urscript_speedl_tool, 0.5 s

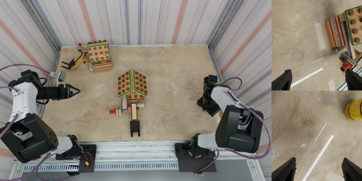R 402 798 324, 34 94 -2, 55 -22 -81, 58. L -315 664 368, 63 67 39, 77 -61 -20, 69. Camera 845, -1 87 49, 100 1 0

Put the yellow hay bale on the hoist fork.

speedl(in_tool([0.031, 0.035, 0.008, -0.18, 0.47, 0.47]), a=5) # right
rq_move(94) # right
speedl(in_tool([0.000, -0.001, 0.000, 0.00, 0.00, 0.00]), a=5) # left
rq_move(59) # left
